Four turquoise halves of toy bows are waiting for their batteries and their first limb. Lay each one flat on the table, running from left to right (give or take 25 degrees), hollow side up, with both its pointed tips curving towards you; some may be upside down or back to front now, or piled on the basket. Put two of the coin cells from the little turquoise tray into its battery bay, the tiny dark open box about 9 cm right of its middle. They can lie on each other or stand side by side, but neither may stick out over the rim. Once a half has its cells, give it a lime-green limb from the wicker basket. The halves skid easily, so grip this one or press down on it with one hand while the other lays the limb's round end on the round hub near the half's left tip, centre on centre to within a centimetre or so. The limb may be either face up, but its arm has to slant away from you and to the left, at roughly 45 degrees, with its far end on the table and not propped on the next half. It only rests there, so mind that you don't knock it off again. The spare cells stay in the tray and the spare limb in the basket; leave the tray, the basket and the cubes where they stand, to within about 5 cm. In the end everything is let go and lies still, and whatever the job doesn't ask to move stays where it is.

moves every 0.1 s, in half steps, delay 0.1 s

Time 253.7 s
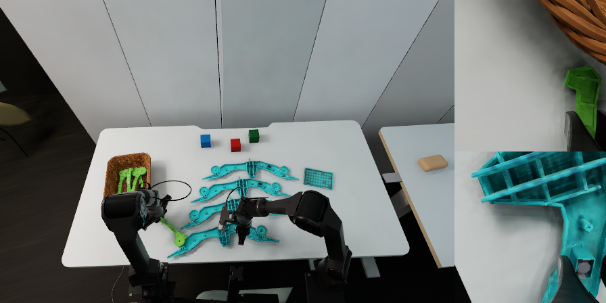C556 R513769334500600500518500598030 L424771347495600501553502585015

R500516500 L502516498
R500516498 L500500500
R500516498
R500516498
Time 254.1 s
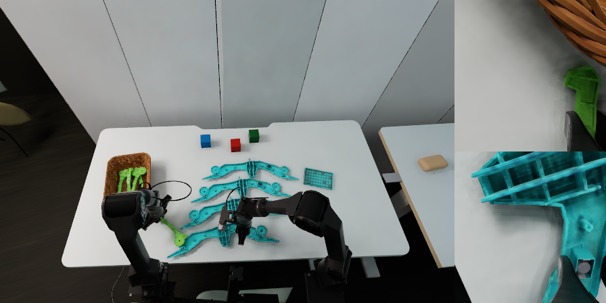C556 R513769334500600500518500598030 L424771347495600502553502585015

R500516500
R500516500 L500502500500500500518
R500516500 L500502500500500500518
R500516500 L500502498500500500514
R500516500 L500502496
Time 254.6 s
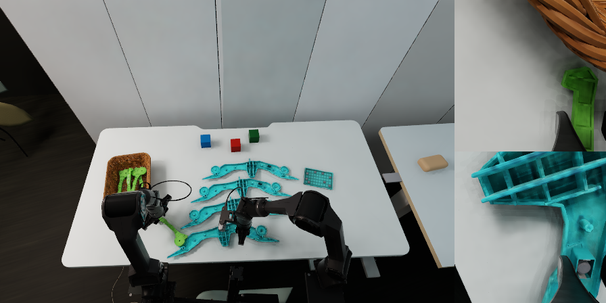C556 R513769334500600500518500598030 L424771348495600503553501585030

R502516498 L500482494
R500516500 L500462494
R500496500 L494432500500506500500
R500476500 L490410506500510500500
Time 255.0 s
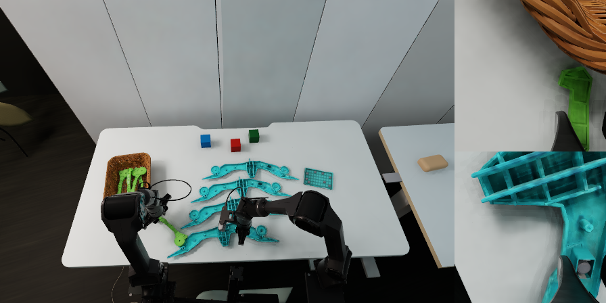C556 R513769334500600500518500598030 L424768348494600503554500584031

R513460521500500500489 L483416513502516500500
R526444541500500500489 L475430517504520500500
R537452564500500502494 L475448517504520500500
R544470574 L479456515504520500500
